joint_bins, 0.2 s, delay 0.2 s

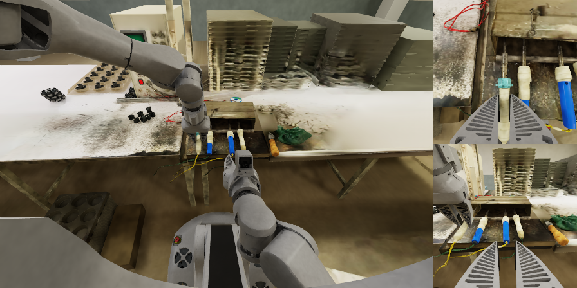R joints -112 -12 -36 -136 8 -35 -41, 220 -48 75, 93 1 -38, 1 -100 0, 33. L joints -20 29 127 -94 -157 13 50, 357 96 50, 37 1 -93, 3 -100 0, 20. Camera -225 23 544, 75 0 -67, -1 -100 0

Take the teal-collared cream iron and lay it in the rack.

128 128 128 128 128 129 129 72 123 123 133 124 122 122 127 0
